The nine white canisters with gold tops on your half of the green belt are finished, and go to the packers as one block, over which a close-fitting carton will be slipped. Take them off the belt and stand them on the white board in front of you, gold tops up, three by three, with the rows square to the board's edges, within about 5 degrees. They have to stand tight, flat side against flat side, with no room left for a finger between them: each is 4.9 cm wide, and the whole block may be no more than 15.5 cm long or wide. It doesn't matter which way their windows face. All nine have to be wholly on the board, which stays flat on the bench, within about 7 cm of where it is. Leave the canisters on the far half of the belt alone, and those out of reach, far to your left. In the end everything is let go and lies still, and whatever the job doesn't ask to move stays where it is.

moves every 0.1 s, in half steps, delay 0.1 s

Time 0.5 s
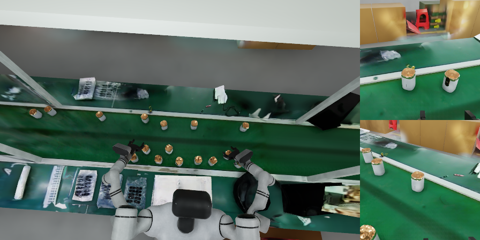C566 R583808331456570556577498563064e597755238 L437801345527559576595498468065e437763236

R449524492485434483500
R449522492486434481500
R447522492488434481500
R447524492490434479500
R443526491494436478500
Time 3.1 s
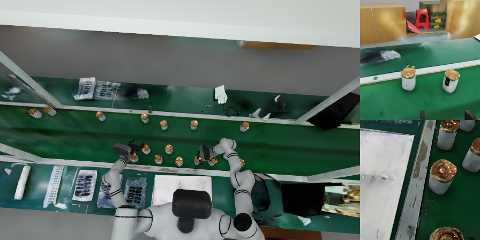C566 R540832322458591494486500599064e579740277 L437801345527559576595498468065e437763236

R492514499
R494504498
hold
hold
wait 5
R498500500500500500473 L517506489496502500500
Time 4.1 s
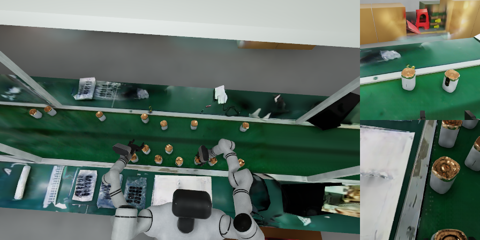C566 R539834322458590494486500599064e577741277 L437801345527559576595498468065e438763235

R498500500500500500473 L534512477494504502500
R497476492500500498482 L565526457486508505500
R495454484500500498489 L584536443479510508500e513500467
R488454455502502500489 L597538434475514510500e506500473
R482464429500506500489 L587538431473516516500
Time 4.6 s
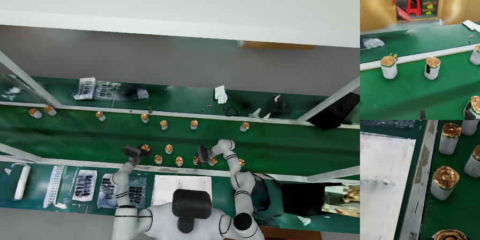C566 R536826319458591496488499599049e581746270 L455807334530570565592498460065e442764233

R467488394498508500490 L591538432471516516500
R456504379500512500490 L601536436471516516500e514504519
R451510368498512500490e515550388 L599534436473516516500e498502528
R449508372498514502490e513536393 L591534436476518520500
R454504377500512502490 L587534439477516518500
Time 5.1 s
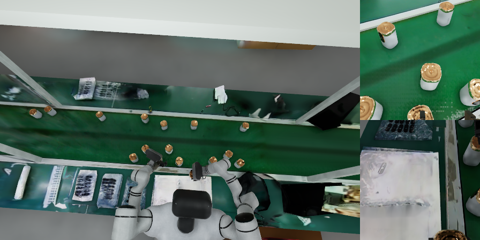C566 R525825289458591499498500600049e586758247 L479818316524589539586499449065e445764237

R456504381500512500490 L594532442481514514500e502498554
R462502409500508500490 L569522456489510511500e498496544
R473502438e517496464 L542514472495510508500
R488502473e526492494 L515508489498504504500
R503500494 L508502497e497498510
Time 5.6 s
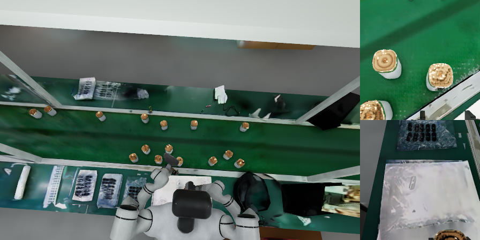C566 R517826268458591501503500600049e586762230 L495823305520594528581500442065e446764245

Le493498511
hold
hold
hold
R490510501 L507514511
R480522500 L516528521
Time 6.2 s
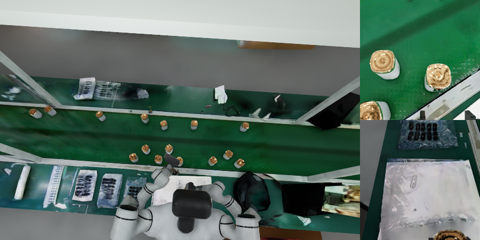C566 R517826268458591502504500600049e587761231 L495825306520594528582500442065e446763247

R474524500 L523536530e497492540
R474520500e504498522 L527540536e494488551
R476512500e510494529 L519530537
R480508504 L521518532
R488504501 L525510530e506484550
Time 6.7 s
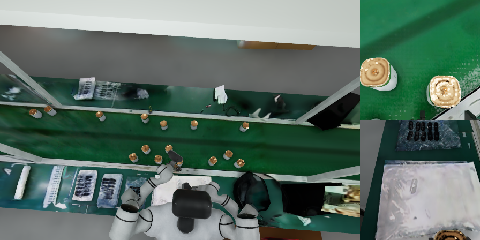C566 R511831268458591501504500600049e586761234 L500833314520594528582500442065e446761255

R494500500 L529504530e503480556
Re520492520 L519502535
Re524490524 L519500531
L513498517e506486530
L510498503e500490520
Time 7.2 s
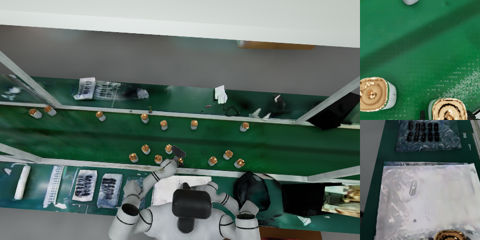C566 R510831268458591502503500600049e588761237 L506834320521594528582499442065e448759264

hold
hold
hold
hold
hold
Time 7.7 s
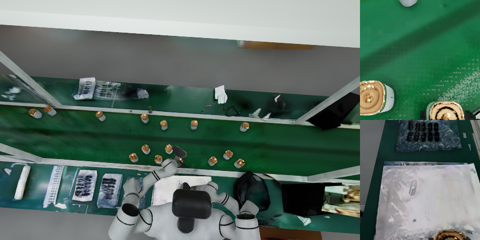C566 R510831268458591502503500600049e588761237 L506835321520594528582500442065e448758265

hold
hold
R500500500500500502514 L500500500498500502472
R500500500500500502509 L500500500498500502472
R502502498500500500506 L502498502500500500483
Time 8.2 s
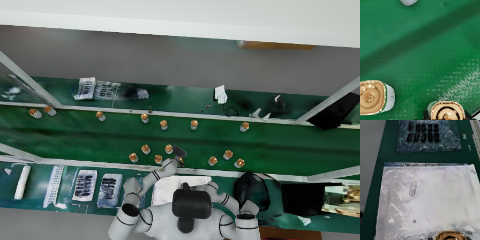C566 R510831268457590502504500600058e588760238 L505835321519594528581500442049e448757266

L502498500500500498489
L502498500500500500489
L500500500500500500489
R506488502 L498476494
R512474501 L495454484
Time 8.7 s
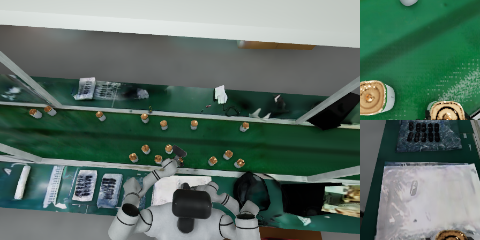C566 R510830268458591502503500600058e589760237 L506833320520594528581500442049e445757266

R526454502500502500500 L482454455500520500490
R536442503500504500500 L472462428500540502490e418482507
R558462525500516498500e545478506 L462486405498556502490e400474502
R576484544500526496500e550476494 L456502401500568504490
R597498562500538494500 L455510395498570502490
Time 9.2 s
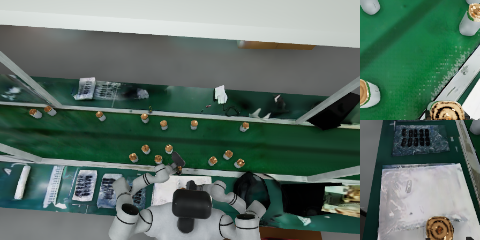C566 R522820273459591506514499599058e596757237 L501825301529594518551500414049e430753265

R606504568498550496500 L461506397498570500490
R612508571498558494500 L459506393498566502490
R612510571498560494500 L460506385498564502490
R610508573498560494500 L468506406498536500490e463492461
R610508571496560496500 L475504436500510500490e474504448
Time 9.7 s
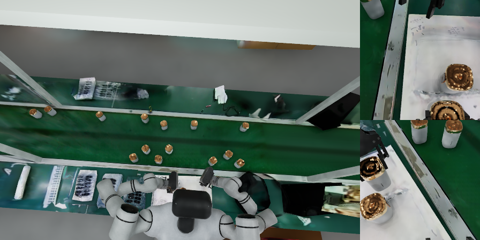C566 R550822293470593523562500579058e603753231 L493826273534594499497500400049e416747261

R606506570496552496500 L485502467
R602506568496546496500 L493502489
R575502554498530498500e500500520
R551502538500518500500e499500514
R519502516500508502500
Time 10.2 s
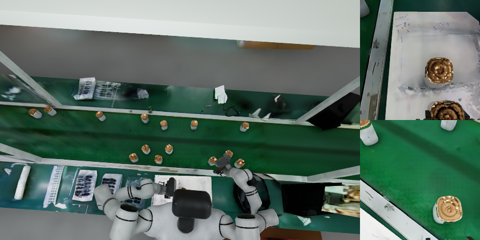C566 R573823307482594529585500552058e604753234 L492826269534594499496500400049e413748256

R504498506
hold
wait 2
R488504523500498500507 L510510499
R475510542500496500507 L520522498
R466516555502494500505 L528522498
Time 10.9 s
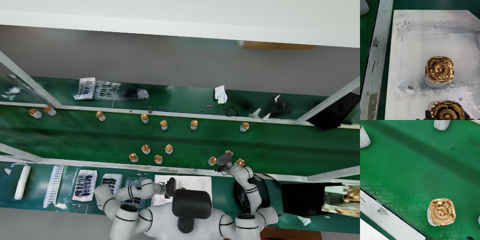C566 R571824312482594529585500552062e602753238 L493829269533594499496500400049e415749256

R465524557 L530520500
R473528540 L528512500
R480528524 L526506498
R491530511 L516502499
R493530509 L508500499
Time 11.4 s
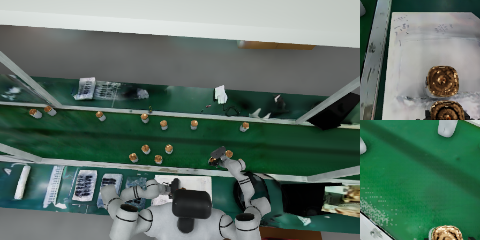C566 R566831321481594529584500554063e598754246 L498832269534594499496500400049e419752256

R496518502
R496506500
hold
hold
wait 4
R500500500500498500474 L500500500500498500514
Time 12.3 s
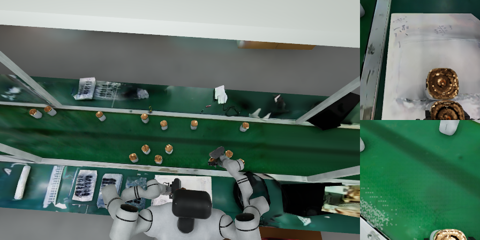C566 R566833321481594529584500554063e596754247 L498832269534594499496500400049e420752256

R500500500500498500474 L500500500500498500509
R500500500498500500482 L500500498500500500506
R500500500500500500489
R500500500500500500489
R502500498500500500489
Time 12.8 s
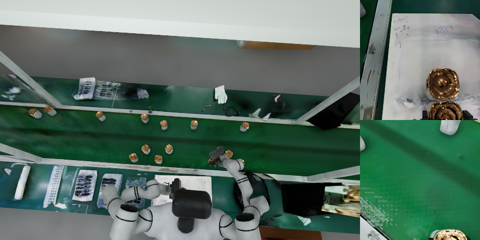C566 R566833321481594529584500555049e597754247 L499832269534594499496500400058e419752256

R498480494 L494488498
R493460489 L488476499
R478452472500488500490 L474460506
R468454452500478500490 L467446509
R450476424500460500490 L467460535500488502500
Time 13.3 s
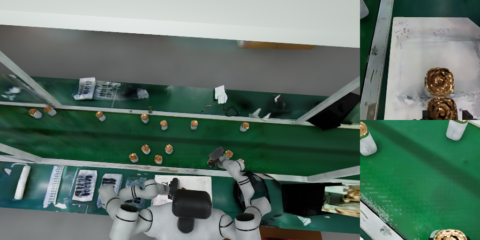C566 R561825315479594527579500561049e599754245 L495823269535594499496500400058e417750257

R440496407500448500490 L469480557500478502500
R433504395498442500490 L469496589500460502500
R434502399500436500490 L471504611498448500500
R433502397500436500490 L472504621500440500500
R434502399500440500490 L476504618500436500500e532524501
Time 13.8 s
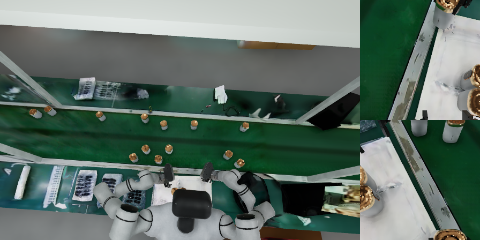C566 R544825289468594512534499594049e601754238 L487822293532594512536499407058e416748260

R434502401500448502490 L478504618500436500500e543526509
R436502407500454502490 L479504616500436500500
R450502432500476500490e474518482 L479502614502444500500
R464498455500494500490e474520476 L481502612502452500500
R480498478 L487502585502468500500
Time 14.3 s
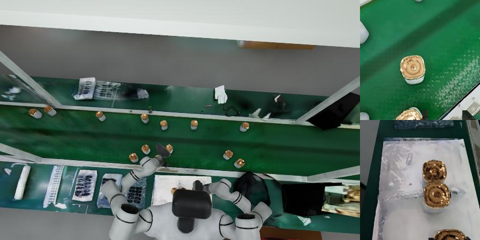C566 R530825268466594501504500600049e599755236 L480823323520594526580500440058e424751264

R492498495 L495498561502482500500
L498500528500492498500
L503498510
hold
hold
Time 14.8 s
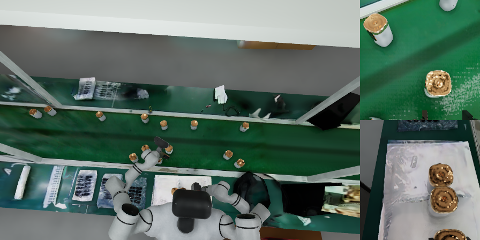C566 R529825267466594501504500600049e597757235 L479823331519594529584500446058e429750270

hold
R490508501 L512504521500498500507
R482518501 L525510540500500500507
R478522500 L538514553
R478522500 L543520555
R478516500 L533524537
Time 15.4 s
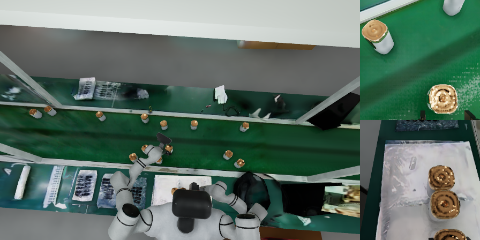C566 R525829268466594501504500600049e595758235 L484827341518594528585500447064e435749275

R480510500 L524526518
R480504502 L511530509
R480502500 L509528507
R488502499e501498514 L508516501
R494500498e507496511 L506504500
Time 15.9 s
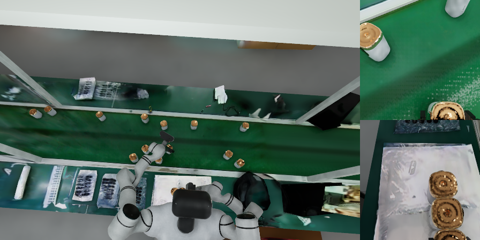C566 R521831268466594501504500600049e592759236 L487834344518594528584500446064e441748278

hold
hold
hold
R500502498500500500514 L502500500500500500473
R500502498500500500509 L502500500500500500473
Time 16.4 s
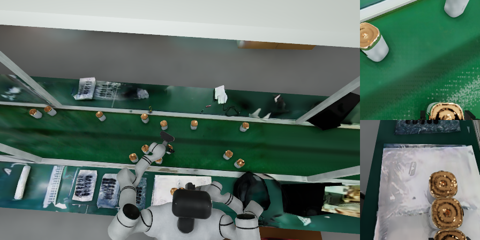C566 R521831268466594501504500600051e592759237 L487834344518594529584500446054e441748278

R502500500500500500506 L502500500500500500483
L500500498500500500489
L500500498500500500489
L500500500500500500489
R506488500 L502480494
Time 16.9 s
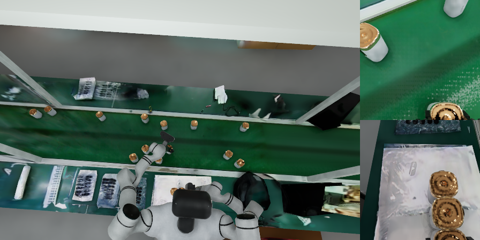C566 R521831268466594501504500600058e593758237 L487834344519594529584500446049e440748278

R512474499 L503462488
R526456502 L505452467500512502490
R537442505 L506454445500526502490
R558460525500506500500 L515476414500544500490
R576484542500512500500 L518498396500558500490
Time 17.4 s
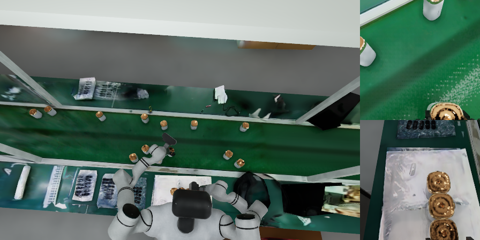C566 R528820270465594502505500600058e599755238 L492823332524594525572500430049e435749275

R597500560500518498500 L519508390498562500490
R608506567500522498500 L518504398500562500490
R614506573500526498500 L520504396500562500490
R612506571498526498500 L521504394498564500490
R610506571500528498500 L523502394498558500490
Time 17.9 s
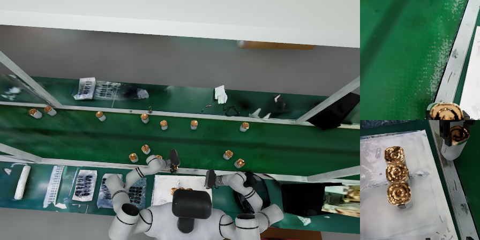C566 R555821288467594508525500597058e610747237 L498825303534594506519500402049e427750269

R608504573500528500500 L523502394500550500490
R608504573500528500500 L519502416500528500490
R607504578500528500500 L513502443500506500490
R605504576500526500500 L508500473e504516478
R607502578500526500500 L503500492
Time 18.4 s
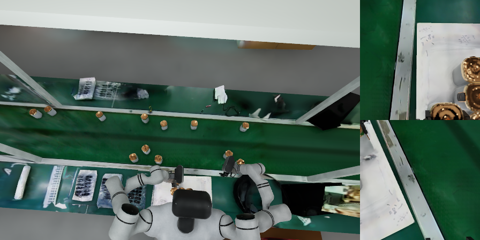C566 R583822307470594516548500587058e614741242 L502826284534594498497499400049e426751267

R603500576500522500500 L500498502
R599500576502520500500
R573498560502514500500
R550496542502510500500
R522496522
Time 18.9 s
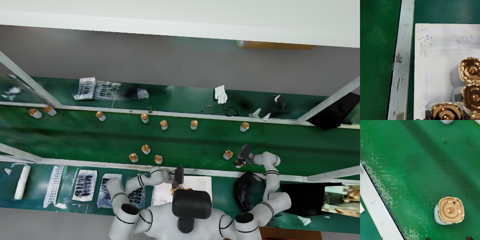C566 R606823322473594521561500579058e614736254 L503825284534594499497500400049e426752265

R505498510
R498500504
hold
hold
hold
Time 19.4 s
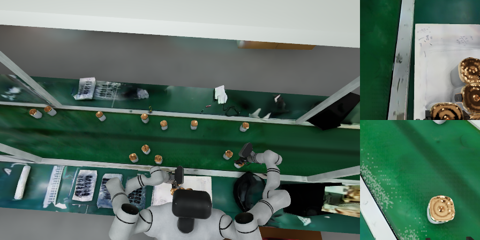C566 R606823323473594522562500579058e612735257 L503825284534594499497500400049e427752265

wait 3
R481504516500498500507 L510512499
R464510529500498500507 L520522500
R449518540500498500505 L530524498
R449526540 L532520497
R460530529 L528514496
R477530514 L526506498
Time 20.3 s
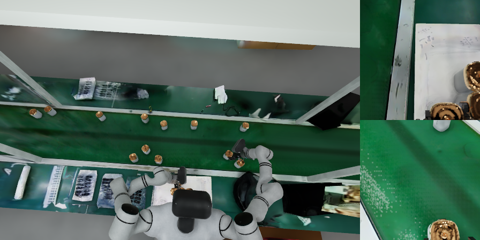C566 R596828332472594522561499579063e606736265 L507831284534594499497500400049e431754265

R490532505 L518502499
R492532505 L508500499
R492518503 Le499494510
R494504502 Le499494510
hold
